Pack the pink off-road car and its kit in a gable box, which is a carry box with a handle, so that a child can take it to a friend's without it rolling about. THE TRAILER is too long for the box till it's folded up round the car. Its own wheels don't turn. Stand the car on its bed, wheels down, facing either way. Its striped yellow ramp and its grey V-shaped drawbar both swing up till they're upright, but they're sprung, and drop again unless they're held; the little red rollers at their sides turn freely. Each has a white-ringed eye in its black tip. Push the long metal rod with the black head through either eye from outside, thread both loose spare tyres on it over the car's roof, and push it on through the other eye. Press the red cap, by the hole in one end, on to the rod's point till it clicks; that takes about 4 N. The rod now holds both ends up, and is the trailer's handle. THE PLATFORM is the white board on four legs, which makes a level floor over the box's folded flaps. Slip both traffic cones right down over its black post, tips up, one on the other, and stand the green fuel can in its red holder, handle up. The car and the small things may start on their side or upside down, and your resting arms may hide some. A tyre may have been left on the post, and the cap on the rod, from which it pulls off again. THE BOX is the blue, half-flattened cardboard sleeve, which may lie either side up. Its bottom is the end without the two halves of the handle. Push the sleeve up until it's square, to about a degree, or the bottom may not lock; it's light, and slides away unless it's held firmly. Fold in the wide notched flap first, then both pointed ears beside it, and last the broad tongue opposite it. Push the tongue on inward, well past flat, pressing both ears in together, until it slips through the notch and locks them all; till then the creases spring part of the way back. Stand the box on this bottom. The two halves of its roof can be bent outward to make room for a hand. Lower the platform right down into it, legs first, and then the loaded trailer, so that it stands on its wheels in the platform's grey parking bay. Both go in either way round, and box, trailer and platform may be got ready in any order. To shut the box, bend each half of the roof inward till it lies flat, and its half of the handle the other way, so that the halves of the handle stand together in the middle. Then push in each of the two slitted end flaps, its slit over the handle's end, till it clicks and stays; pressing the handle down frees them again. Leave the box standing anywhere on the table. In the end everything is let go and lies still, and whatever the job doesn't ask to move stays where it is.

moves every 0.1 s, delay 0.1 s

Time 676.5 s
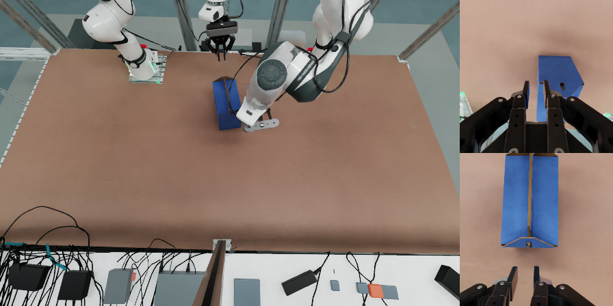C572 R491670425505597474401501484024e377564461 L523672347498597524402502481024e601578418

R502501500 L501496491502502502500
R502501500 L500498492
R502501500 L498501495
R502501500 L496504497
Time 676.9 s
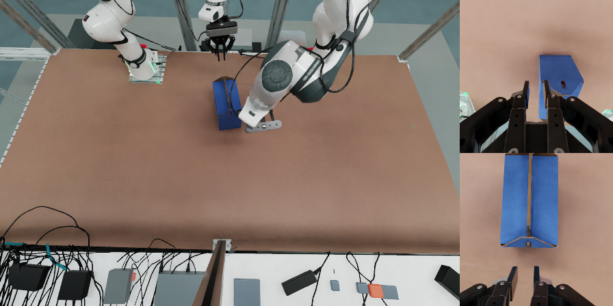C572 R491670425505597474401501484024e377564461 L524670345496597525402501483024e601578418

R502501500 L496505499
R502501500 L497504500
R502501500 L498501501
R502501500 L498499501
